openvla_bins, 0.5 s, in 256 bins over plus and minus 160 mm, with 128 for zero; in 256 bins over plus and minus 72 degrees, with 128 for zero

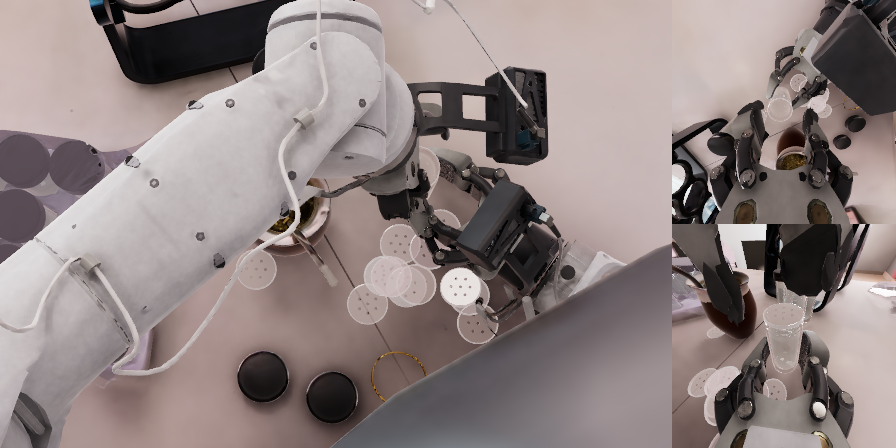R 70 -43 949, -80 -57 16, 59 -80 12, 42. L 69 -46 882, 32 15 94, 1 99 -17, 51. Camera 978, 0 -15 -99

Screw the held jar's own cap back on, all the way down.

128 128 128 128 128 128 55 78 159 72 128 116 130 135
